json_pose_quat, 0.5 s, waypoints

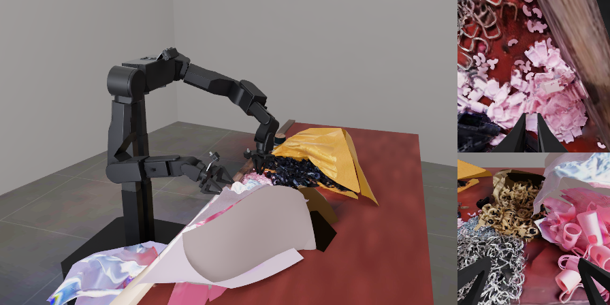R 437 -238 98, 92 -3 -38, -3 -100 0, 100. L 475 84 39, -7 -15 -99, -87 49 -1, 12. Camera 990 -1728 819, -32 88 -34, 94 34 0
{"right": {"position": [0.437, -0.238, 0.098], "rotation": [0.010, 0.831, -0.012, 0.556], "gripper": 0.100}, "left": {"position": [0.475, 0.084, 0.039], "rotation": [0.070, 0.503, -0.860, 0.046], "gripper": 0.012}}

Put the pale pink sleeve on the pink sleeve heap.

{"left": {"position": [0.472, 0.083, 0.035], "rotation": [0.074, 0.504, -0.859, 0.044], "gripper": 0.025}}
